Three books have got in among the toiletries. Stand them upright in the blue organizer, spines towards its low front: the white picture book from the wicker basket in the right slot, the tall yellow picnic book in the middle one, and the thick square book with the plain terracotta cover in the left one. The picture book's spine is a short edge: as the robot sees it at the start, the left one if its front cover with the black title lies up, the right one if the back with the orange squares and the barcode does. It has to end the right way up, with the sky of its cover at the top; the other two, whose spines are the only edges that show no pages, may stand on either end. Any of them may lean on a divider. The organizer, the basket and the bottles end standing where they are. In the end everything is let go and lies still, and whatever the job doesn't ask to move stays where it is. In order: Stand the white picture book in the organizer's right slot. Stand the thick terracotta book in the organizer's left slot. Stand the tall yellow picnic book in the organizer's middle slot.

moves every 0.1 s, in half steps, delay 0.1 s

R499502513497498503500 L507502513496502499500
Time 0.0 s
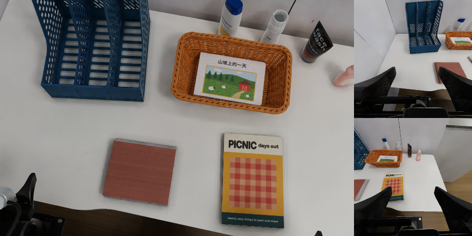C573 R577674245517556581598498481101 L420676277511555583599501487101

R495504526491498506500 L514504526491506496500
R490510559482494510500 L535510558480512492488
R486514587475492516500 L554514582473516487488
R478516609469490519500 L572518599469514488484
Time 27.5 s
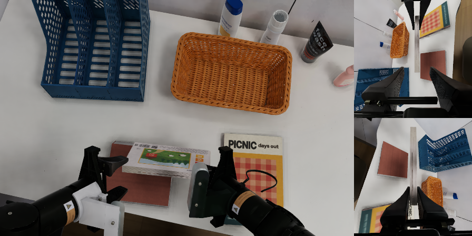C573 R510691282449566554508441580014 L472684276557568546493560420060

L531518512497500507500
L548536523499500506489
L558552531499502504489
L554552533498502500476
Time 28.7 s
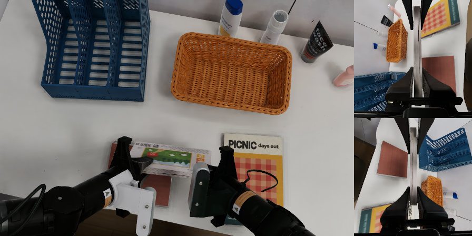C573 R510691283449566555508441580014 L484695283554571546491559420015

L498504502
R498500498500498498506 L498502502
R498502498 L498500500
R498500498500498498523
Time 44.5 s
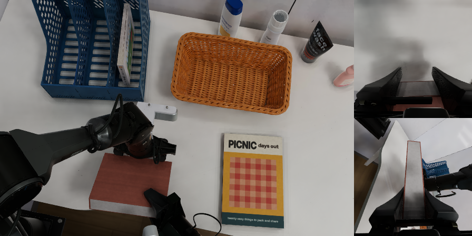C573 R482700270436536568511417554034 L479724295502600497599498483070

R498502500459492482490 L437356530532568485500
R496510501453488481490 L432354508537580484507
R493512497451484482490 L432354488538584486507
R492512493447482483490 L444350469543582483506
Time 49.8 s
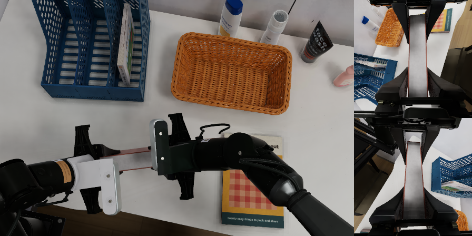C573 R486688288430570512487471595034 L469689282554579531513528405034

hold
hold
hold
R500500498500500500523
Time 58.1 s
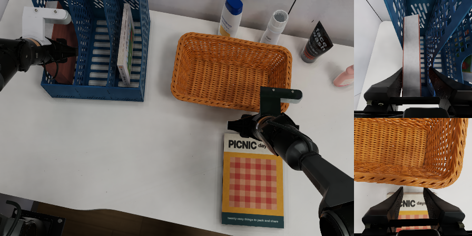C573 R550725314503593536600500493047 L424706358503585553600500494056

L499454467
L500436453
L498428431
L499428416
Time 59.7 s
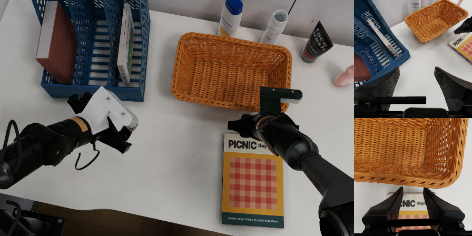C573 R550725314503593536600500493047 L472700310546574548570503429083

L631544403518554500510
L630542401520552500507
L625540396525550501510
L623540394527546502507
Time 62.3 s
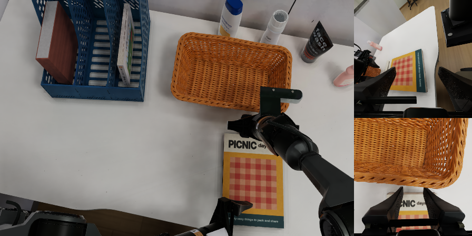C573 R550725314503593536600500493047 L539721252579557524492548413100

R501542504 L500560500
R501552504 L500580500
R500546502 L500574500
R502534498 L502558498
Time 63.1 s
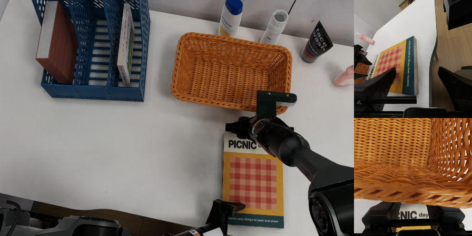C573 R550734316503593536600500492047 L538737252578557525493548412100

R498512445474500502500 L502496500
R500512422462500502500 L504496499
R498512406453500502500 L502496500
R498514394447500501500
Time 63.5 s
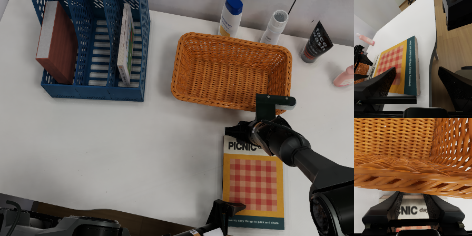C573 R549735310501596527600501492047 L538736252578557524492548413100

R497516392447498501500
R499520392447500501500
R502518412459500499500
R503516436471500498500
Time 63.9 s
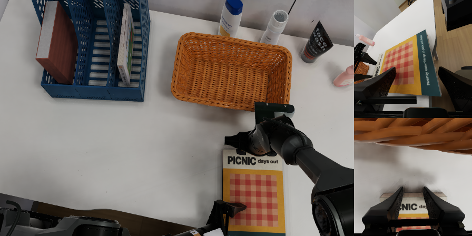C573 R548735300499600508600501493047 L538736252579557524492548413100

R504514454481500498500 L500486502
R504512462485500497500 L500472502
R502512463485500497500 L499448504502500500500
R502512463485500499500 L497428507
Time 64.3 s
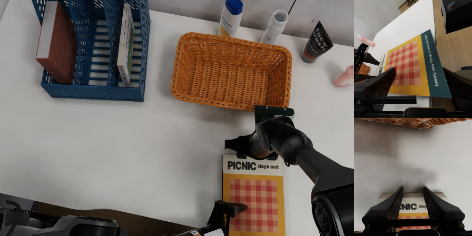C573 R548735297499600504600501492047 L539734251579557523491548413100

R504512462485500499500 L498412511508498498481
R506512460487498499500 L501406512510496498481
R504510462487498499500 L500406520516494497472
R503510458487498497500 L501406533520494496482
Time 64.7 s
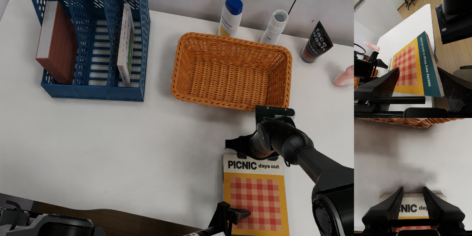C573 R549735297499600504600502491047 L538723250579557523488550414079

R503510454487498497500 L502406540527494494474
R502510451487498497500 L505406550533492493482
R501510449487498497500 L505418554536492494473
R501510447485498497500 L504426558536492494481
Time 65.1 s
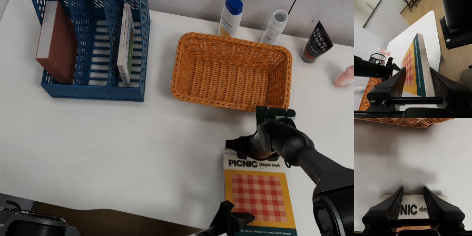C573 R549735297498600505600502491047 L538709252580553529489561421045

R502510451485498497500 L503442553532492495460
R501510457487496497500 L500454547523492495469
R502510461487496497500 L500470537516494497482
R500510463487496497500 L501488522511498502484
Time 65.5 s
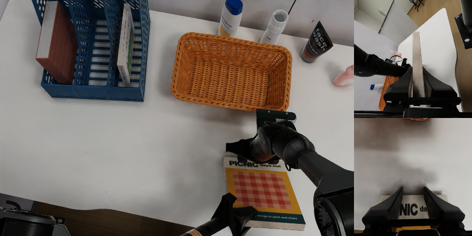C573 R549735295499600504600502491047 L539701258581546538493570429018

R500510463487496497500 L501488522511498502484
R500510463487496497500 L501488522511498502484
R500510463487496497500 L499488523511498502490
R500510463487496497500 L499488523511500502490
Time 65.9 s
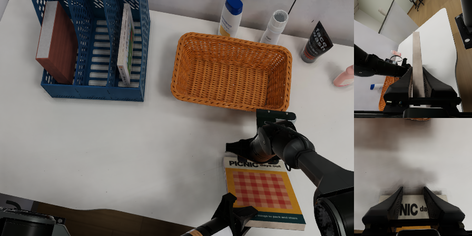C573 R549735295499600504600502491047 L539701258580546538493570429018

R500510463487496497500 L500490520511500502490
R500510463487496497500 L500490520510500500490
R500510463487496497500 L500492518512498499490
R500510461487496497500 L500492518510498500490
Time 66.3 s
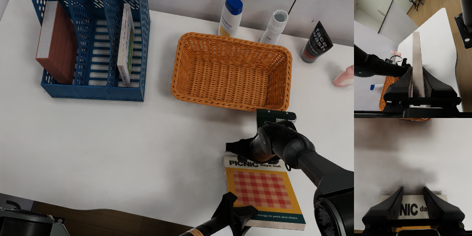C573 R549735295499600504600502490046 L539701258580546537493570429018

R500510461487496497500 L499492516510498500490
R500510461487496497500 L500488518510498498490
R500512461487496497500 L502484518509498496490
R501504477487496497500 L502486518509498496490
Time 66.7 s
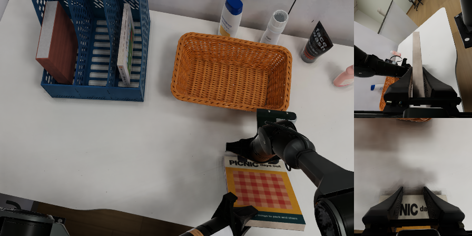C573 R549735295499600504600502490046 L539701258580547537492570430018

R502498491487496497500 L502486518509498496490
R505472515487496497500 L500476518510498498490
R506446538489496496500 L500464518507496496490
R514410548496498499500 L484444532498494492490
R522384555504500499500 L469426537485492485490
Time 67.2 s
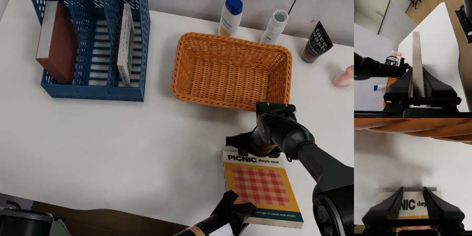C573 R549730298501600498600499492046 L538701261579548539489573433018

R540376553524504505500 L441424549466490477490
R552376552541508508500 L420436556453490473490
R547402529547506508500 L408446558445488473490
R535428509544504507500 L407450555443486473490
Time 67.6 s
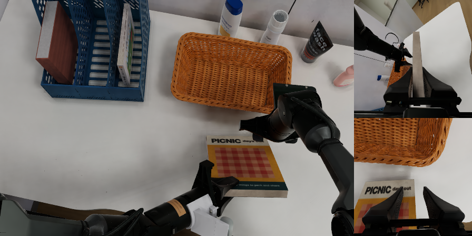C573 R556714303499600505599501490046 L527691274579547540500565424018

R515456505532500505500 L410448548446484475490
R505472513523500503500 L410446546446480475490
R500478520517500503500 L409448544450474478490
R498480521513500503500 L409452544453470481490
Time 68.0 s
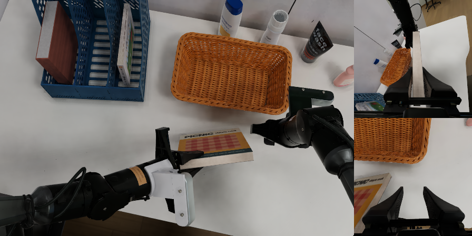C573 R559709302497599516599504490046 L510685285579548537515543411018

R498480521513500501500 L409454542458464484490
R498480521513502501500 L408456540458460486490
R500482518511502502500 L417458532463460488490
R499488513506502501500 L442466516471468490490
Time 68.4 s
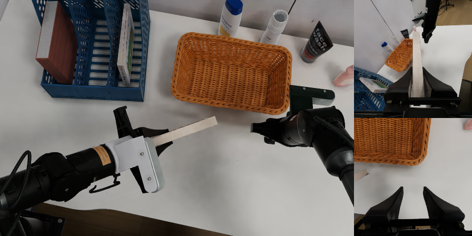C573 R559708303497598520599505490046 L493679294574552543535524409018

R500492508 L441464519474462491490
R499496506 L430454527475452489490
R499496504 L415444534472440485490
L408440538476432485490
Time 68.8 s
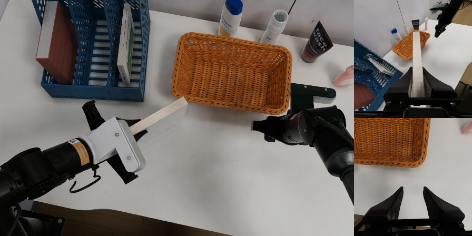C573 R559707304497598521599506489046 L481676298563559551553515417018

L406442537478428484490
L399442536480422482490
L395442535484416481490
L392444531488410482490
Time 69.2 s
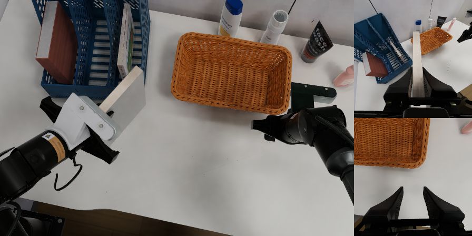C573 R559707304497598522599506489046 L464669305542563565581507441018

L392448529493406485490
L412456521497422488490
L435466514500438490490
L467478507500462492490
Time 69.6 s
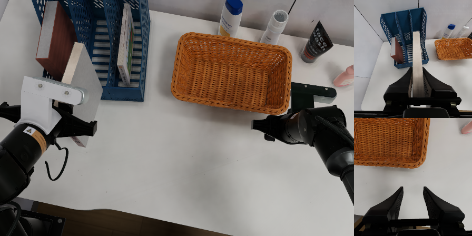C573 R559707304497598522599506489046 L448663311513565575598503481018

L489486504500478492490
L500488502502486491490
L504486501503490493490
L502486502503490493490
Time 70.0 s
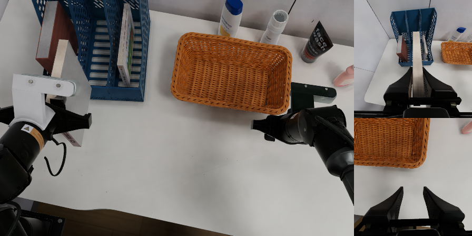C573 R559707304497598522599506489046 L445662311506566575599502490018

L502488502503492493490
L500490502503492495490
L500494502501494496490
hold
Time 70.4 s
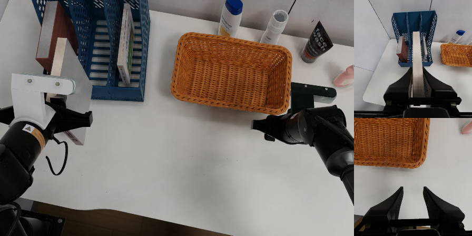C573 R559707304497598522599506489046 L445661311505565576600500493018

hold
hold
hold
L499498515502500502490
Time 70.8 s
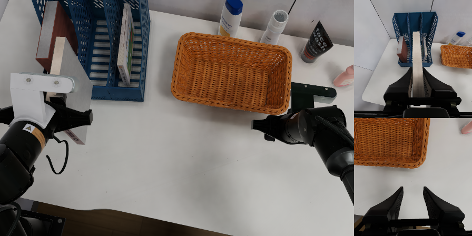C573 R559707304497598522599506489046 L445661312505564576600499494018

L500494531
L505488572508502500490
L510482606512504499490
L516484632510506498490
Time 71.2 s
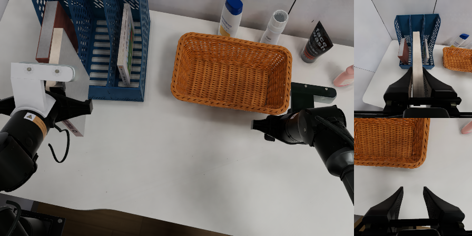C573 R559707304497598522599506489046 L444660319502563577600501497018

L518488641508506498490
L516490644505506497490
L514490644505506497490
L513500630505506495490
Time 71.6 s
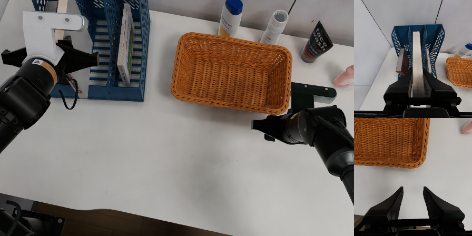C573 R559707304497598522599506489046 L446660342501562578600502497018

L514508616505506495490
L514544575505506493490
L511574543505504493490
L510592518507504492490
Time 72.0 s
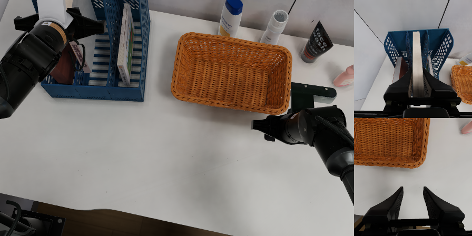C573 R559707304497598522599506489046 L447667359502562578600503495018

L508602509505502493490
L505578505505502493490
L505554503505502493490
L504526501505502493490
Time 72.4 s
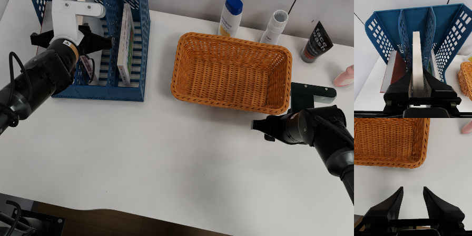C573 R559707304497598522599506489046 L447684360503562578600503494018

L502516502505500493490
L500508498503498495514
L497508497499498496508
L495508495497498497506
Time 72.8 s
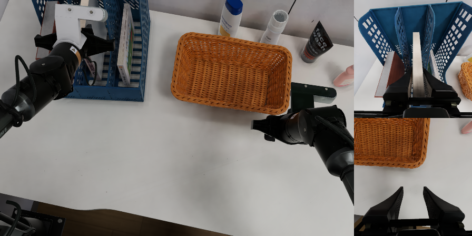C573 R559707304497598522599506489046 L448685361505559581600502493023

L492512491495496497500
L492514491495496497500
L492514490495496497500
L492512491495496497500
L492512491496496499514
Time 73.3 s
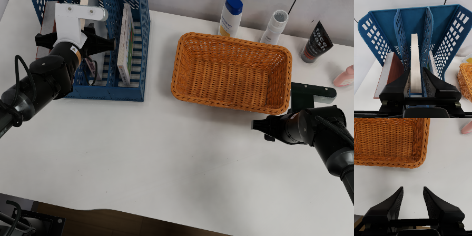C573 R559707304497598522599506489046 L449685361506558581600501492026

L495508495496498499514
L495504497498500500507
L498502498
hold
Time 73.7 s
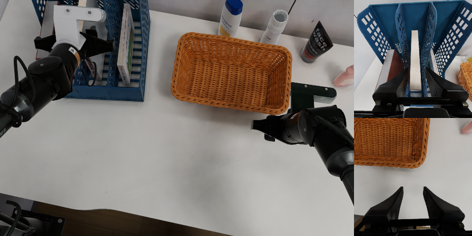C573 R559707304497598522599506489046 L448686361505560580600500494039

hold
hold
hold
hold
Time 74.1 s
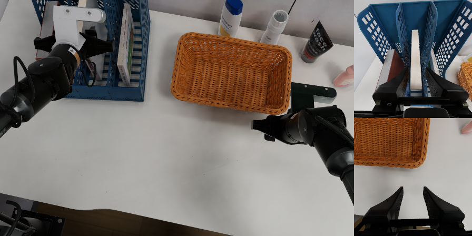C573 R559707304497598522599506489046 L448686360505560580600500494039

hold
L500496490
L498492482
L497474458
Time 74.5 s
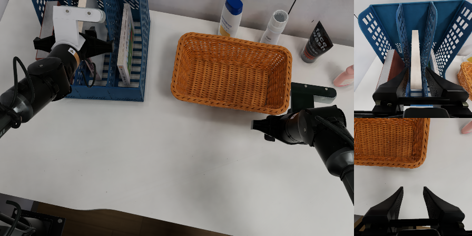C573 R559707304497598522599506489046 L447686360505560580600500494039

L497460439
L499452416496498501500
L494452405
L493462391495498503512
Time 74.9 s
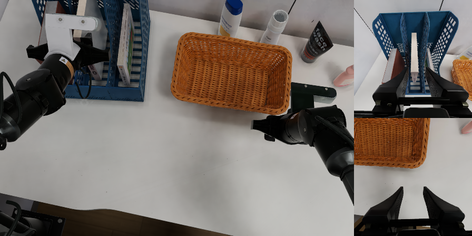C573 R559707304497598522599506489046 L448678350506559581600499493039

L491472381495498503512
L493482401497500503510
L492490424
L493498459
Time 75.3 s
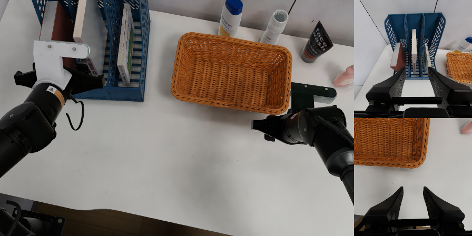C573 R559707304497598522599506489046 L447672333506559580600499493052

L495504478
L498506492
L499506494
L499506496
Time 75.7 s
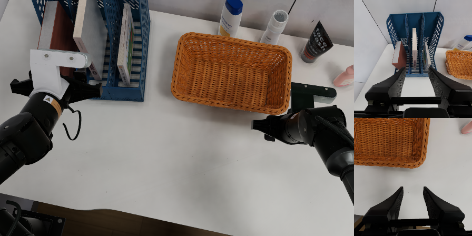C573 R559707304497598522599506489046 L446672330506559580600500493053

L499506496
L499504496
L500504498
hold
